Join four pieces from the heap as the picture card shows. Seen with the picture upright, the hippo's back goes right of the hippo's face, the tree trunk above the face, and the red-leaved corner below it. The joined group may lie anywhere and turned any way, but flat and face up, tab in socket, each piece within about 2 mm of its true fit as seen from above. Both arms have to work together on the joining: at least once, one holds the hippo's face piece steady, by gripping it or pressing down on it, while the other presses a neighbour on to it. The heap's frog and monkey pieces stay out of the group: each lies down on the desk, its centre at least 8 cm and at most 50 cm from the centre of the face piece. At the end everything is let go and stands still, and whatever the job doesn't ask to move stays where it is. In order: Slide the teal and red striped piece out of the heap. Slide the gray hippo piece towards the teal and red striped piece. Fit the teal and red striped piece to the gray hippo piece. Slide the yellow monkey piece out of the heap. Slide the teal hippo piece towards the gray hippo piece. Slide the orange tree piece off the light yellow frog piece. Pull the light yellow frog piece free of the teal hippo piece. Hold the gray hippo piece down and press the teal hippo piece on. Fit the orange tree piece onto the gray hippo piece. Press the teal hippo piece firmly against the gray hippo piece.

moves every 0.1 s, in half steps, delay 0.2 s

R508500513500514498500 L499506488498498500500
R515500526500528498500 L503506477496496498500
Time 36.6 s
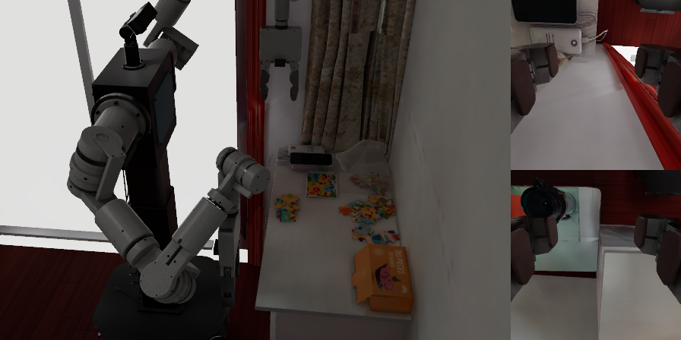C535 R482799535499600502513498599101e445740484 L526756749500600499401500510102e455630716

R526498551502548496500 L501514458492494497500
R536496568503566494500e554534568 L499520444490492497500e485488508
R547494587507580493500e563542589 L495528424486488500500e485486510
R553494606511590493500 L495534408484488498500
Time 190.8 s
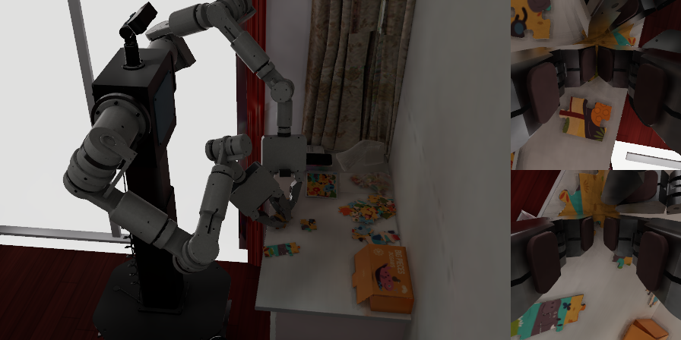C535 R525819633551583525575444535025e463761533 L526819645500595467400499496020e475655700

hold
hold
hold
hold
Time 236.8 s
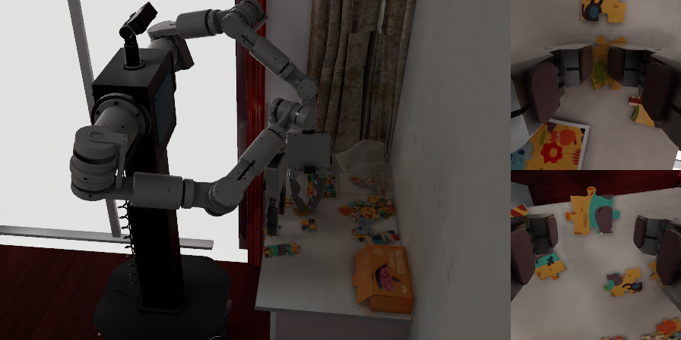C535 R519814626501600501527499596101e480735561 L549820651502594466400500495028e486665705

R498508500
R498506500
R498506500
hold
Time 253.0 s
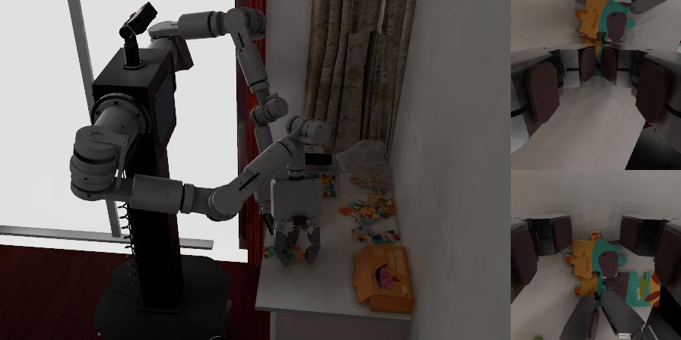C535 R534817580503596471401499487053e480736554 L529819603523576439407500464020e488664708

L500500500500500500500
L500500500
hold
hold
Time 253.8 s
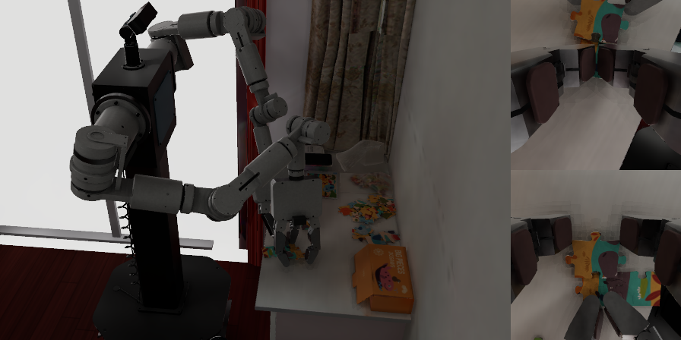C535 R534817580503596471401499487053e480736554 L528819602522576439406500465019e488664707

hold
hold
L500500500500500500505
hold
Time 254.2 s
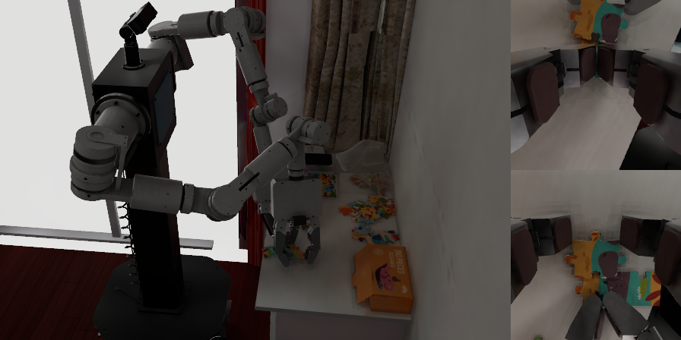C535 R534817580503596471401499487053e480736554 L528819602522576439406500465020e488664707

hold
hold
hold
hold
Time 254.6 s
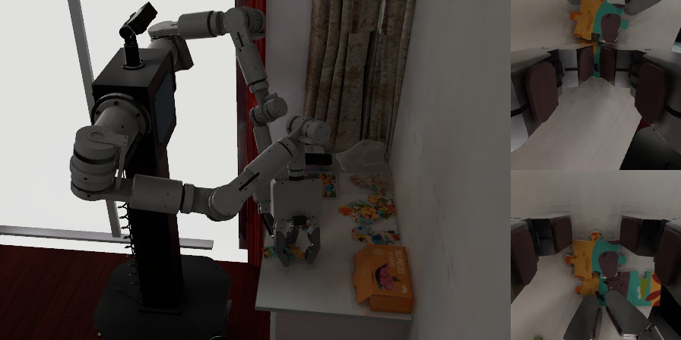C535 R534817580503596471401499487053e480736554 L528819602522576439406500465022e488664707

hold
R498498496
R497496492
R495498495
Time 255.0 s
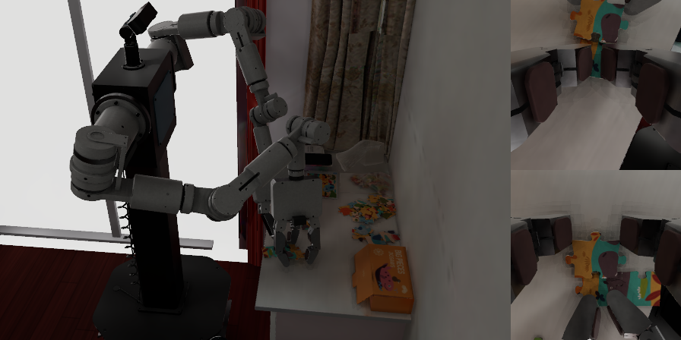C535 R534817580503596471401499487053e480736554 L528819602522576439406500465022e488664707

R495500495500498500500
R498504496
R498506498
R498506498
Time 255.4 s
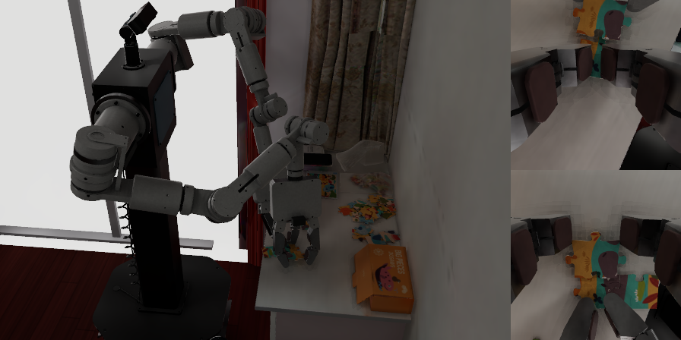C535 R533816578504596471401500486053e480737553 L528819602522576439406500465021e488664707

R498506498
hold
hold
hold
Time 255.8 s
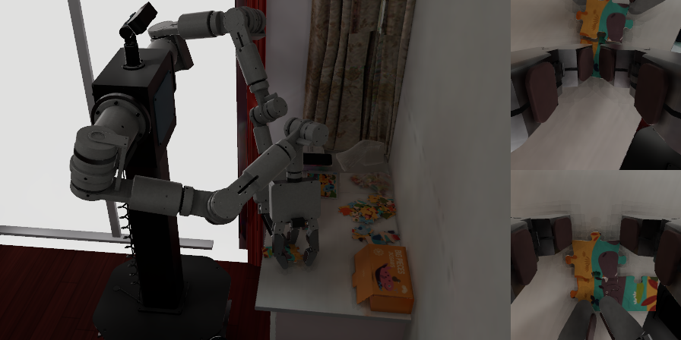C535 R533818578503596471401499486053e479738552 L528819602522576439406500465019e488664707

hold
hold
hold
hold
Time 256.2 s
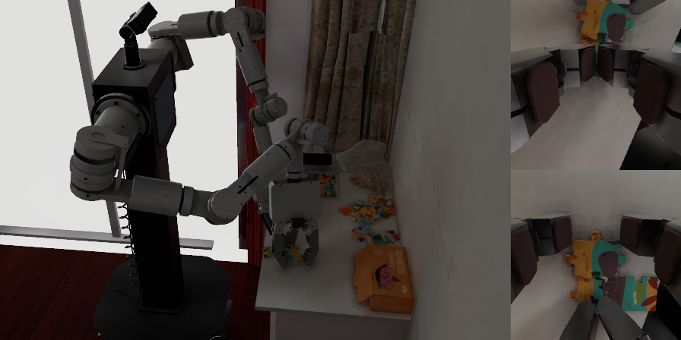C535 R533818578503596471401499486053e479738552 L528819602522576439406500465019e488664707

hold
hold
hold
hold
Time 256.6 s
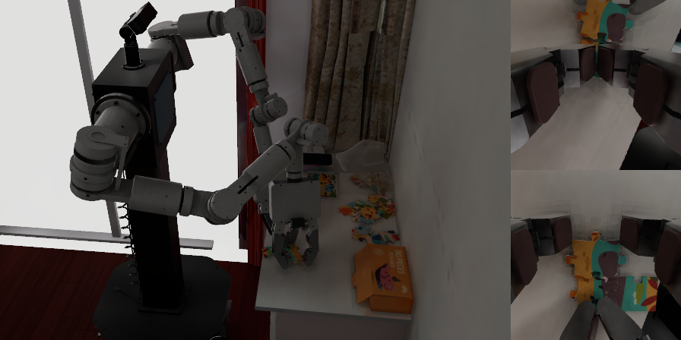C535 R533818578503596471401499486053e479738552 L528819602522576439406500465020e488664707

hold
hold
hold
hold
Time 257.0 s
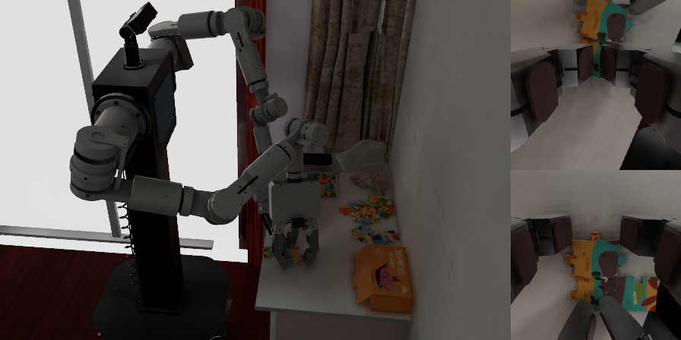C535 R533818578503596471401499486053e479738552 L528819602522576439406500465022e488664707

hold
hold
hold
hold
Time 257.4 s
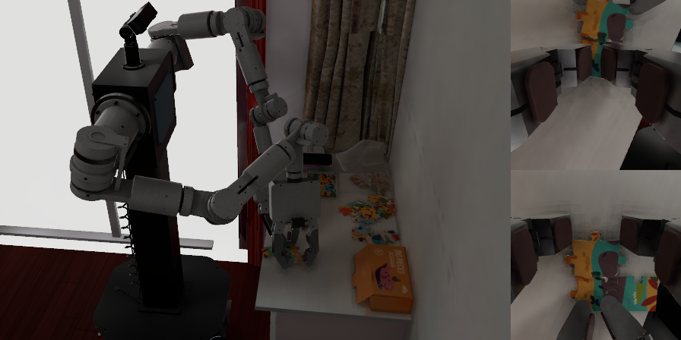C535 R533818578503596471401499486053e479738552 L528819602522576439406500465022e488664707

R500502500
R498504500
R498506500
R498506500
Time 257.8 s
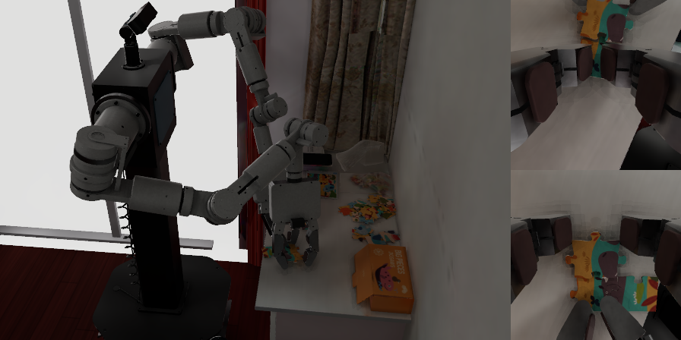C535 R533818578503596471401499486053e479738552 L528819602522576439406500465020e488664707

R500506500
R500506500
hold
hold
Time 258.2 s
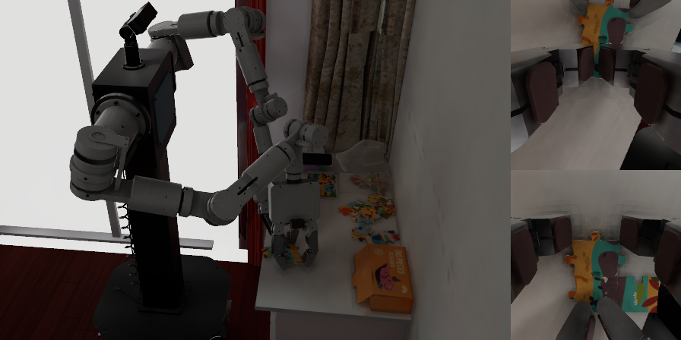C535 R532819578503596471401499486053e479739552 L528819602522576439406500465019e488664707

hold
hold
hold
hold
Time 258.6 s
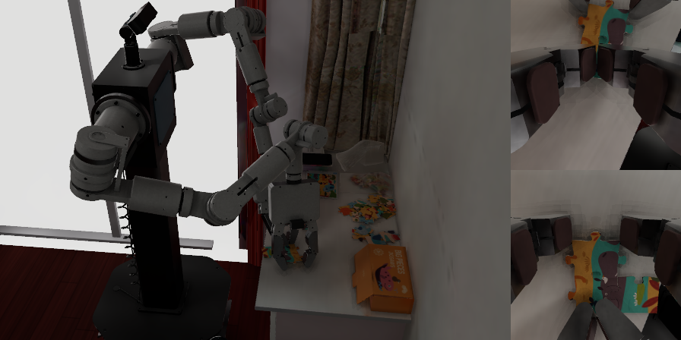C535 R532819578503596471401499486053e479739552 L528819602522576439406500465020e488664707

hold
hold
hold
hold
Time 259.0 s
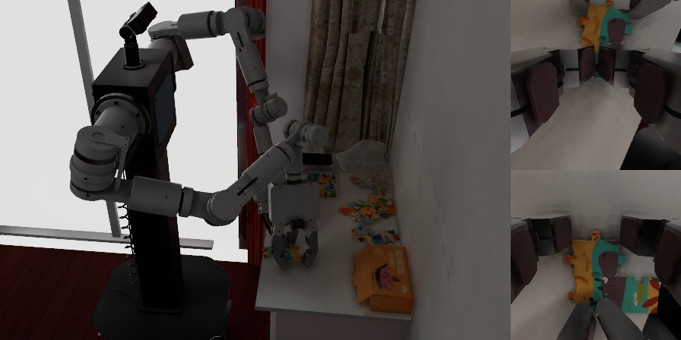C535 R532819578503596471401499486053e479739552 L528819602522576439406500465021e488664707

hold
hold
hold
hold
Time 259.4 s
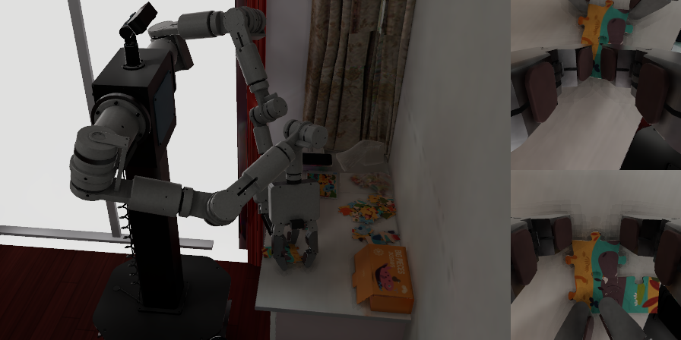C535 R532819578503596471401499486053e479739552 L528819602522576439406500465022e488664707

hold
hold
hold
hold
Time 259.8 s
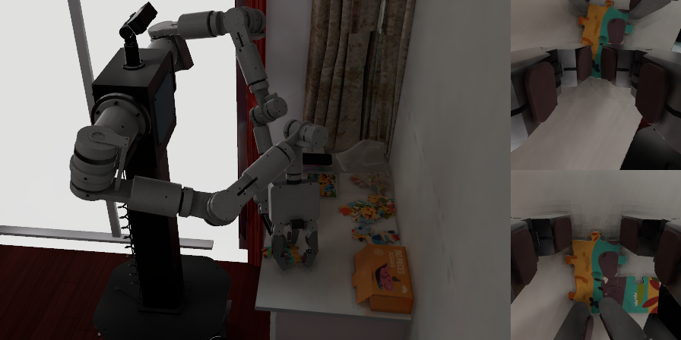C535 R532819578503596471401499486053e479739552 L528819602522576439406500465021e488664707

hold
hold
hold
hold
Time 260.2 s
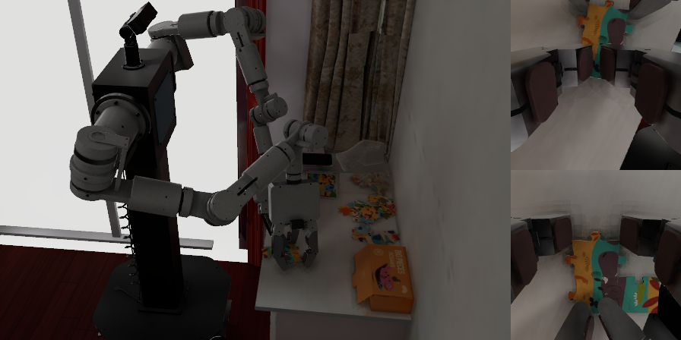C535 R532819578503596471401499486053e479739552 L528819602522576439406500465020e488664707

hold
hold
hold
hold
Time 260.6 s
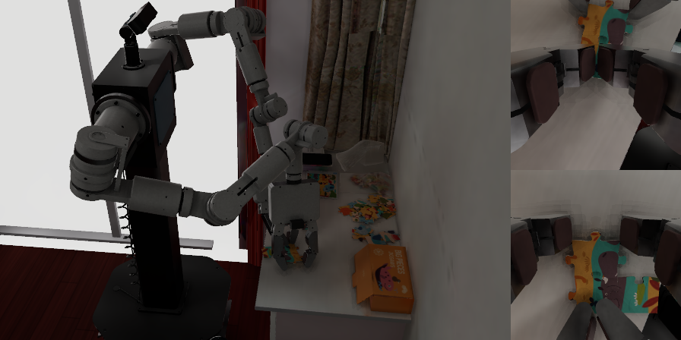C535 R532819578503596471401499486053e479739552 L528819602522576439406500465019e488664707

hold
hold
hold
hold
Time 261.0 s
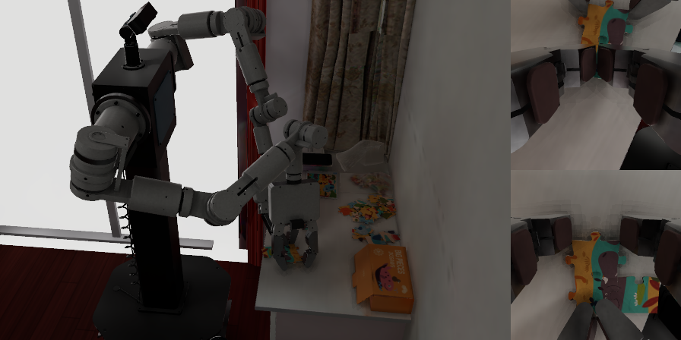C535 R532819578503596471401499486053e479739552 L528819602522576439406500465020e488664707

hold
hold
hold
hold
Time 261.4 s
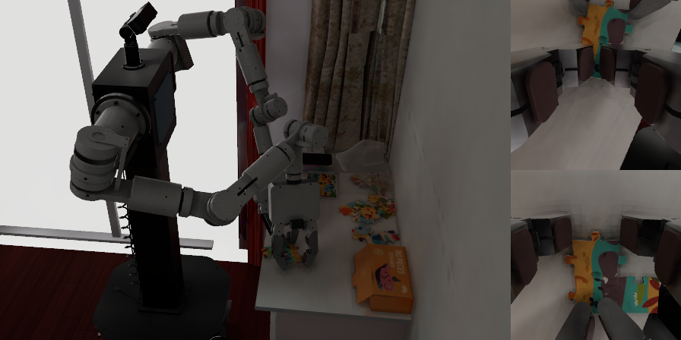C535 R532819578503596471401499486053e479739552 L528819602522576439406500465022e488664707

hold
hold
hold
hold
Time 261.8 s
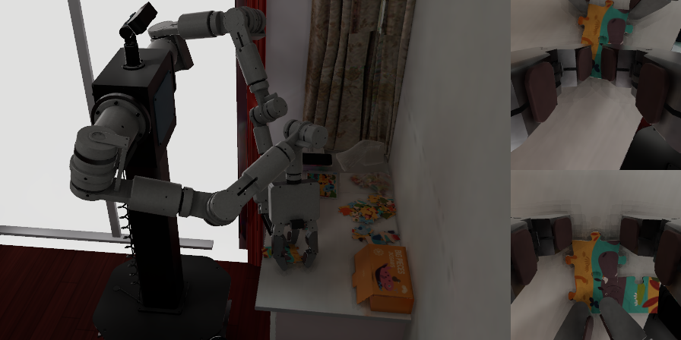C535 R532819578503596471401499486053e479739552 L528819602522576439406500465022e488664707

hold
hold
hold
hold
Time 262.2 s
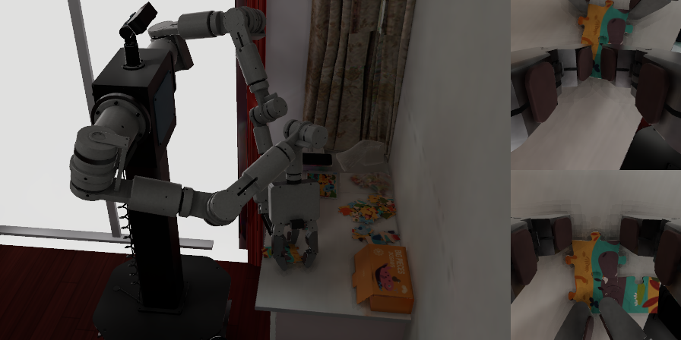C535 R532819578503596471401499486053e479739552 L528819602522576439406500465021e488664707

hold
hold
hold
hold
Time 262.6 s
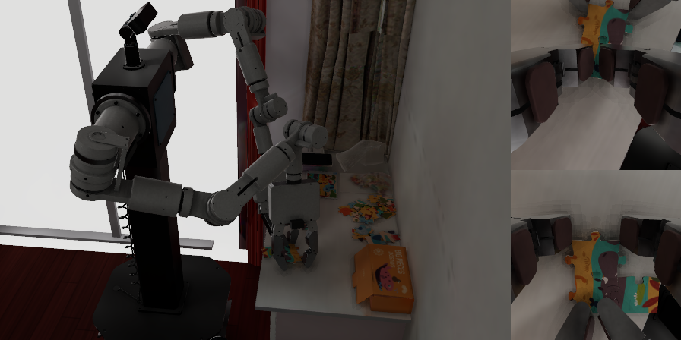C535 R532819578503596471401499486053e479739552 L528819602522576439406500465019e488664707

hold
hold
hold
hold
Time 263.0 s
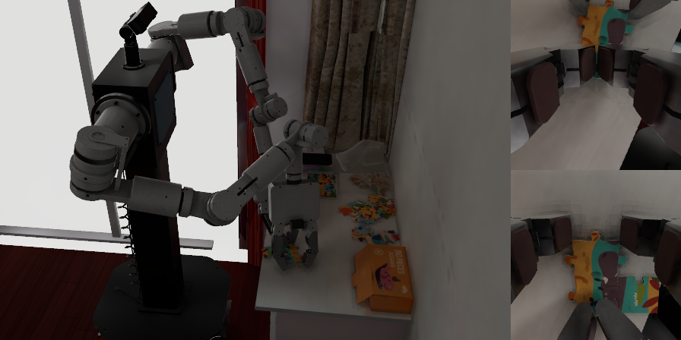C535 R532819578503596471401499486053e479739552 L528819602522576439406500465019e488664707

hold
hold
hold
hold
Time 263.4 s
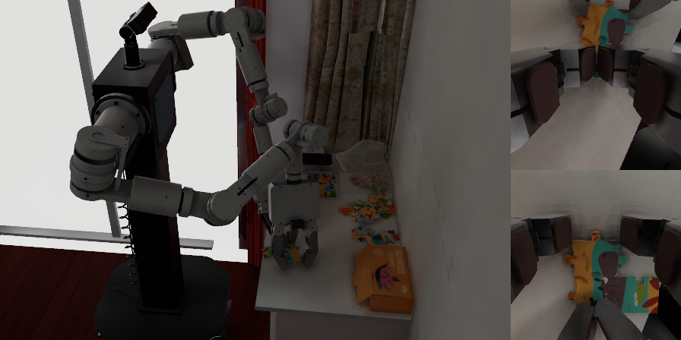C535 R532819578503596471401499486053e479739552 L528819602522576439406500465020e488664707

hold
hold
hold
hold
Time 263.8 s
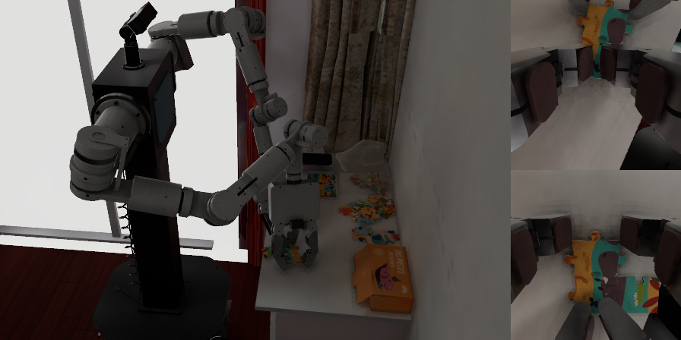C535 R532819578503596471401499486053e479739552 L528819602522576439406500465022e488664707

hold
hold
hold
hold
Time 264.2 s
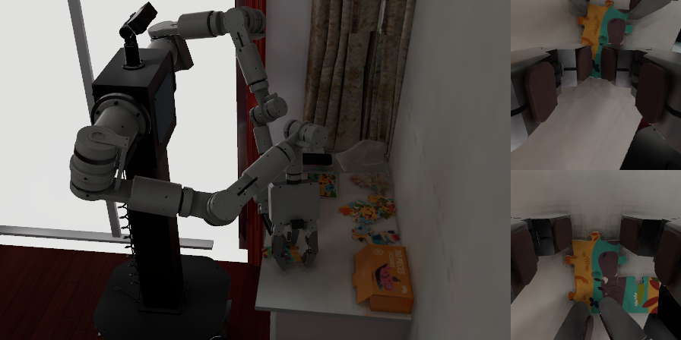C535 R532819578503596471401499486053e479739552 L528819602522576439406500465022e488664707

hold
hold
hold
hold
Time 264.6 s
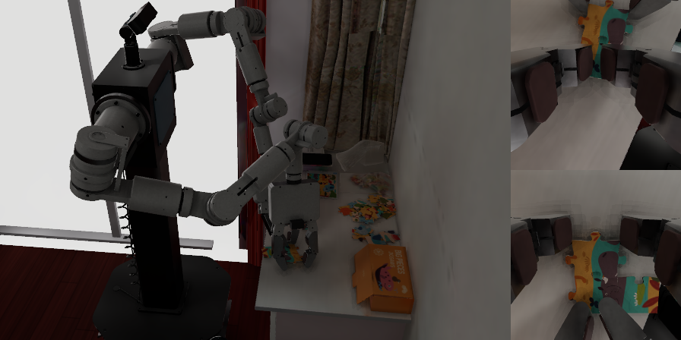C535 R532819578503596471401499486053e479739552 L528819602522576439406500465020e488664707

hold
hold
hold
hold
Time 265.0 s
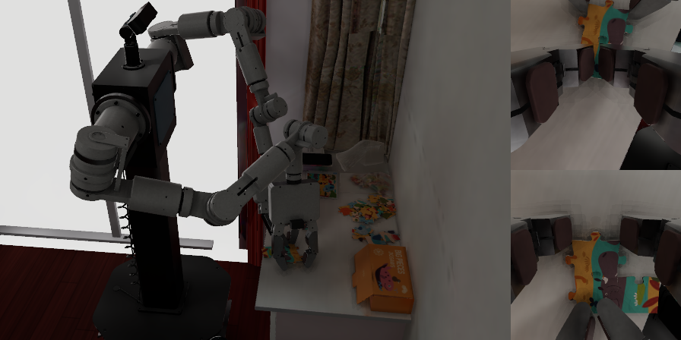C535 R532819578503596471401499486053e479739552 L528819602522576439406500465019e488664707

hold
hold
hold
hold
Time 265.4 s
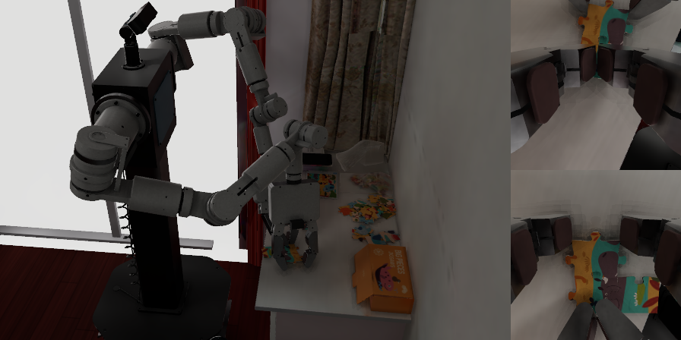C535 R532819578503596471401499486053e479739552 L528819602522576439406500465020e488664707

hold
hold
hold
hold
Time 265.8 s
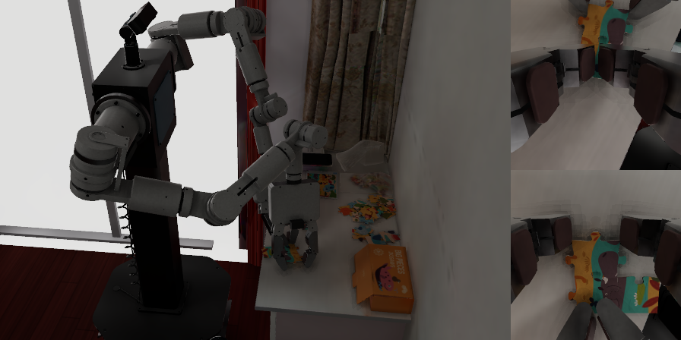C535 R532819578503596471401499486053e479739552 L528819602522576439406500465021e488664707

hold
hold
hold
hold
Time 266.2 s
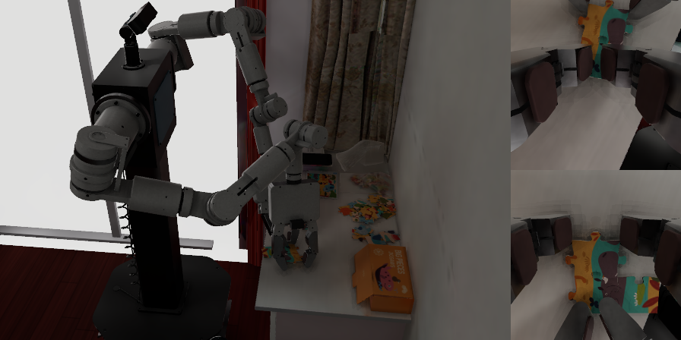C535 R532819578503596471401499486053e479739552 L528819602522576439406500465022e488664707

hold
hold
hold
hold
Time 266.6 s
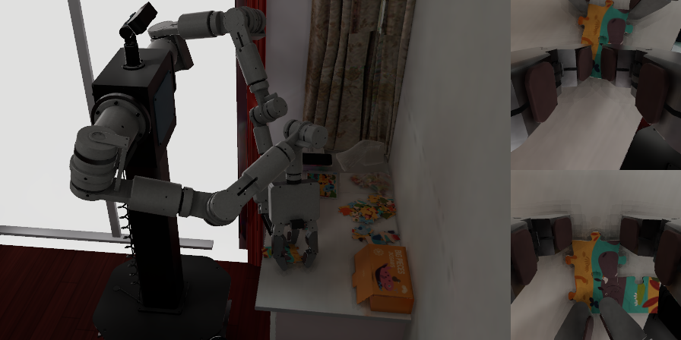C535 R532819578503596471401499486053e479739552 L528819602522576439406500465021e488664707

hold
hold
hold
hold
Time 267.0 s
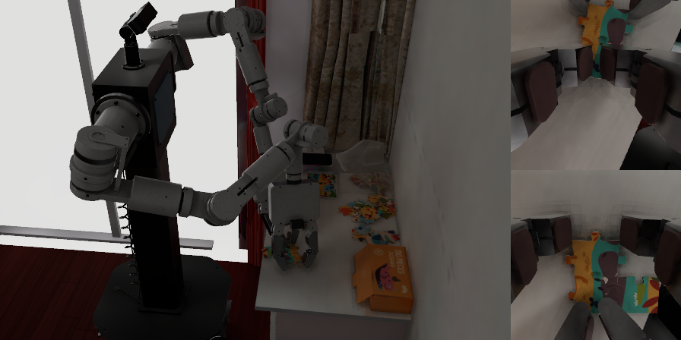C535 R532819578503596471401499486053e479739552 L528819602522576439406500465022e488664707

hold
hold
hold
hold
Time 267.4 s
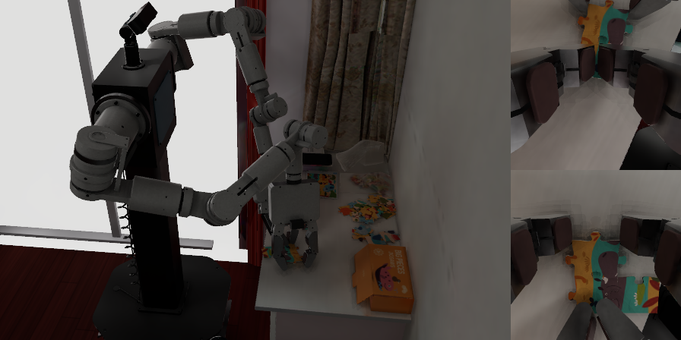C535 R532819578503596471401499486053e479739552 L528819602522576439406500465019e488664707

hold
hold
hold
hold
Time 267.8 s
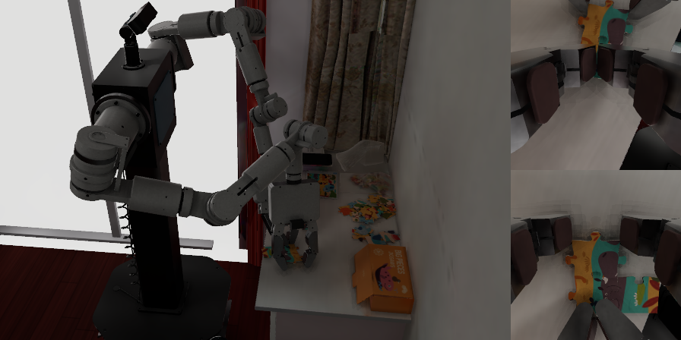C535 R532819578503596471401499486053e479739552 L528819602522576439406500465020e488664707

hold
hold
hold
hold
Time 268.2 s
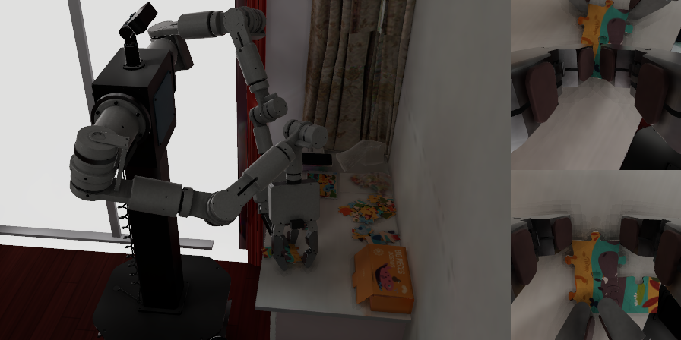C535 R532819578503596471401499486053e479739552 L528819602522576439406500465022e488664707

R500498500 L502500500500500500508
R500494500 L502502500500500500511
R502492500
R502494500 L500504502
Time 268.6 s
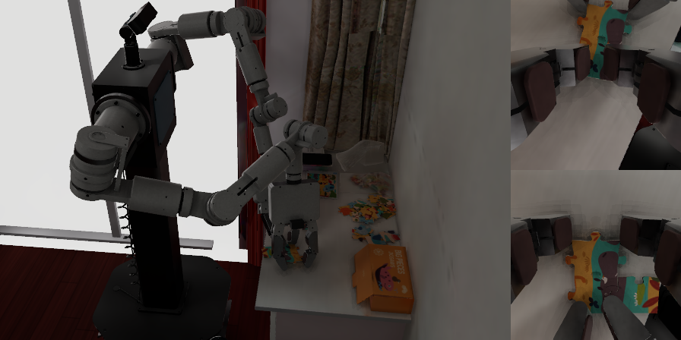C535 R532819578503596471401499486053e479739552 L527819602522576439406499465028e488664707

L500504500
L500504500
L500504500
L502504500
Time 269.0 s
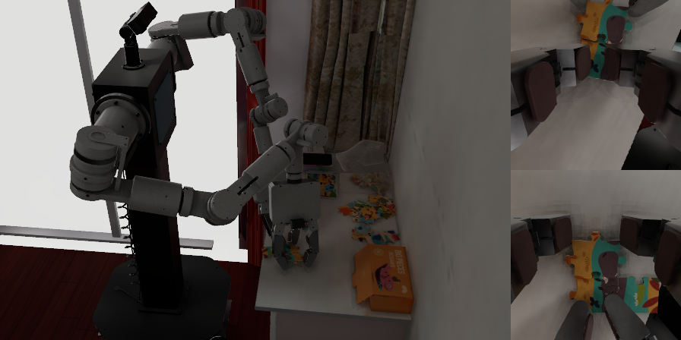C535 R533818578503596471401499486053e479738552 L528819602522576439406500466028e488664708

L502502504
L500500504500498500505
hold
hold
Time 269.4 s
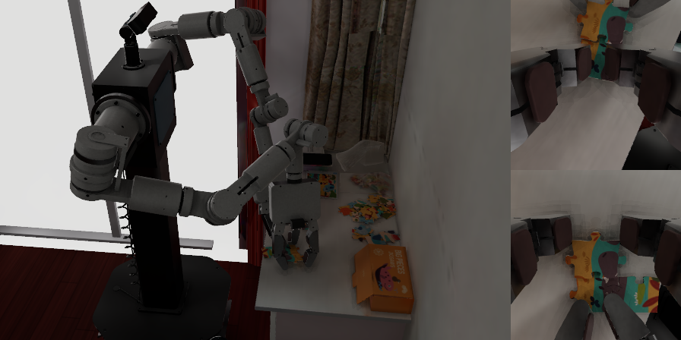C535 R533818578503596471401499486053e479738552 L528819601522576439406500465028e488664707

hold
hold
hold
hold
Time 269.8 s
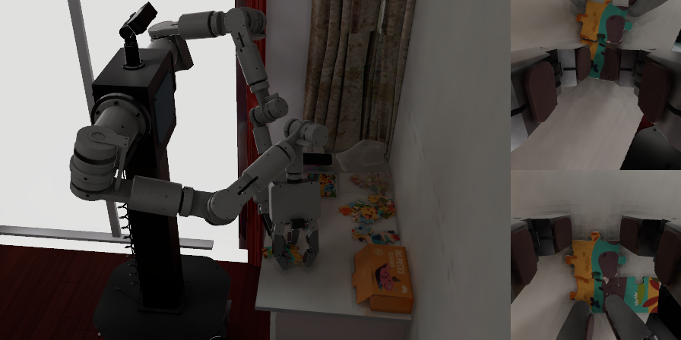C535 R533818578503596471401499486053e479738552 L528819602523576439406500465028e489664708

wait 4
R500492502
R498484504500504500500
R498490502
R500502500
R498506498
R498506498
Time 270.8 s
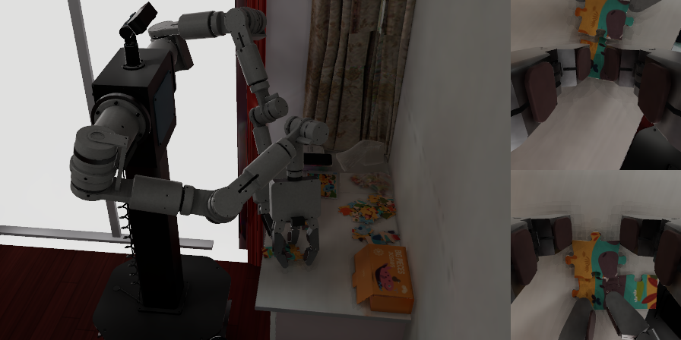C535 R533816578503596471401499488053e480737553 L528819602523576439406500465028e489664708

R500504500
hold
hold
hold
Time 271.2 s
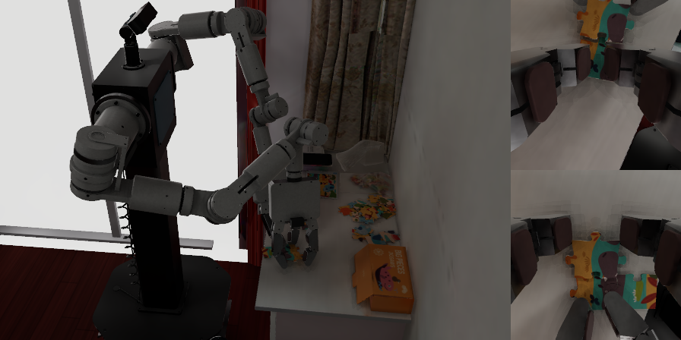C535 R532817578503596471401499487053e479738553 L528819602523576439406500465028e489664708

R498502500
R498506500
R498508500
R500506498
R500506498
R500506498
R498506498
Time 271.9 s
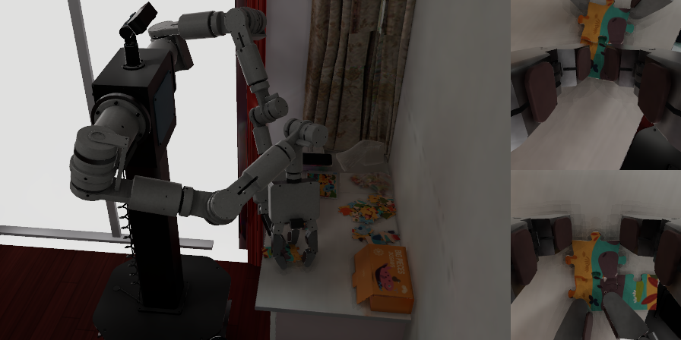C535 R532819578503596471401499487053e479739553 L528819602523576439406500465028e489664708

R498506500
hold
hold
hold
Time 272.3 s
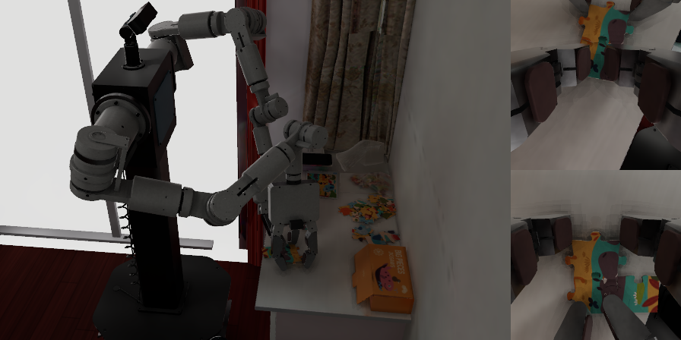C535 R532820578503596471401499488053e479739552 L528819602523576439406500465028e489664708

hold
R500500500500500500510
R500500500500500500510
R500498500500500500514
R500498500500500500511
R500498500500500500518
R500498500500500500515
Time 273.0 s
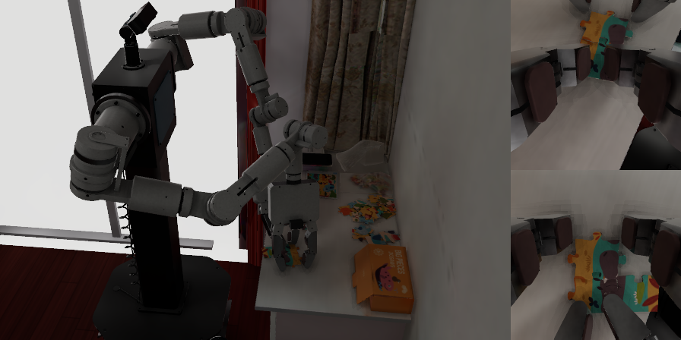C535 R532819578503596471401499488064e479739552 L528819602523576439406500465028e489664708

R500496500500500500525
R500494500500500500521
R500488500500500500516
R502482500500500500508
